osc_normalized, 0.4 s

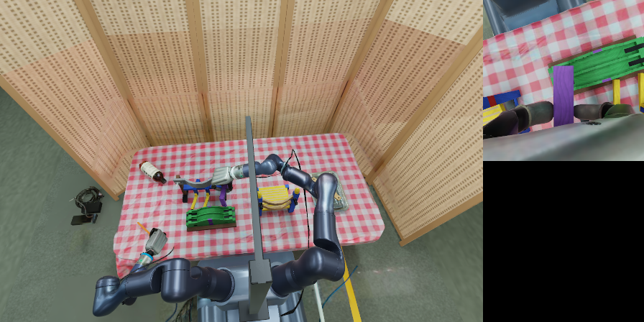R 400 89 246, -33 1 -94, 28 96 -9, 19, tips -10 94 115, -27 111 146, -30 76 98, -43 78 82, -58 81 72. L 273 459 38, 43 44 -79, 71 -70 0, 33, tips -3 90 120, 15 116 148, 17 78 90, 32 83 76, 51 85 69. Camera -151 23 1282, 56 -2 -83, -7 -100 -2

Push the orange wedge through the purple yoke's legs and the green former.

[-0.126, 0.267, -0.165, 0.062, 0.009, 0.278, 1.00, 0.000, 0.000, 0.000, 0.000, 0.000, 0.000, 0.000, 0.000, 0.000, 0.000, 0.000, 0.000, 0.000, 0.000, 0.000, 0.000, 0.000, 0.000, 0.000, 0.000, 0.000, 0.20, 0.000, 0.000, 0.000, 0.000, 0.000, 0.000, 0.000, 0.000, 0.000, 0.000, 0.000, 0.000, 0.000, 0.000, 0.000]
